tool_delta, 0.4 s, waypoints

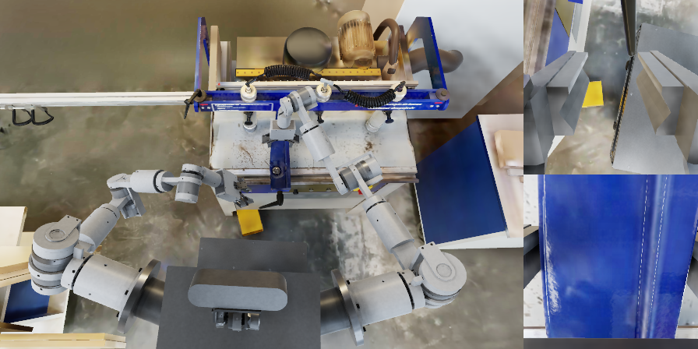R 95 1248 533, 1 100 4, 100 -1 1, 74. L -32 1198 300, 46 89 0, 16 -8 -98, 32. Camera 1279, 1 95 31, 100 -2 0

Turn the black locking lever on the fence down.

R501501513500501500459 L509509514500505505495
